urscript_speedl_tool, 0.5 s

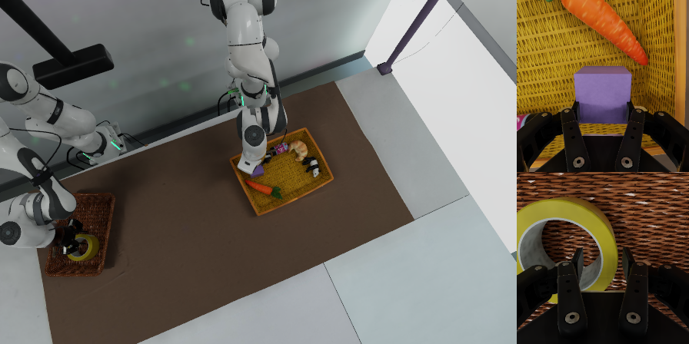R -747 1151 51, 0 100 -1, 1 1 100, 44. L -14 1142 367, -1 100 1, -96 0 -28, 56. Camera 1204, 0 96 29, 100 0 0

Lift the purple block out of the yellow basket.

speedl(in_tool([-0.004, -0.002, -0.142, -0.04, -0.07, -0.02]), a=5) # right
rq_move(129) # right
speedl(in_tool([-0.001, 0.000, -0.106, 0.00, 0.00, 0.00]), a=5) # left
rq_move(210) # left
